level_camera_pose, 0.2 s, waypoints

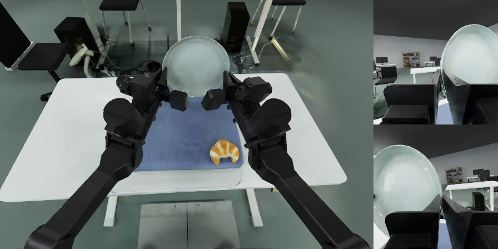R 115 315 388, -29 -21 93, 93 15 33, 1. L -60 303 388, 33 -28 90, 94 2 -34, 3. Camera 617, 1 82 57, 100 -1 0
R529579347471479593593515533001 L485576347533472590594502466003

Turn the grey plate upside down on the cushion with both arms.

R529567345471455585593506535000 L485564344532449580594511469000
